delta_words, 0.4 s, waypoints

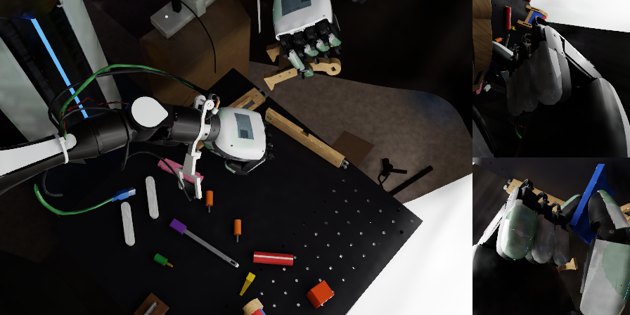R -4 860 398, 4 86 50, -100 0 8, 6, tips 39 87 67, 39 56 71, 24 75 5, 40 72 -8, 55 70 -20. L 126 734 502, 0 94 -33, -7 -33 -94, 14, tips 19 -91 79, 18 -50 80, 14 -73 18, 31 -73 7, 48 -74 -3. Camera 913, 0 91 41, 100 0 0

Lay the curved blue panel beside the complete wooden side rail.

R down 10 near 2 tipaway 0 close 6t500500500i500500500 L right 0 tipaway 0 close 14t500500500i500500500
